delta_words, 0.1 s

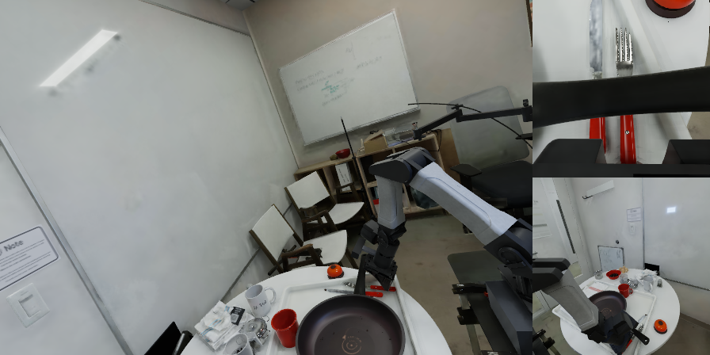R 201 688 815, -40 87 28, 58 0 81, 14. Camera 709, -7 20 98, 94 35 0

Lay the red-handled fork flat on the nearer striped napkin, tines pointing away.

R right 1 up 25 near 3 tipnear 1 tipright 1 close 14
